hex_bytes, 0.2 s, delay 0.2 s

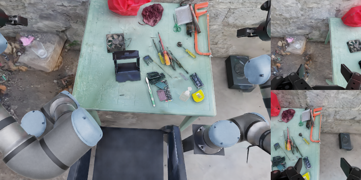R 481 670 514, 1 87 49, 100 -1 -2, 88. L -490 664 560, 1 86 51, 100 1 -3, 87. Camera 1108, 1 93 37, 100 -1 0

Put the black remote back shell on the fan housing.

7697A391983378D79C40480080080080080080000B
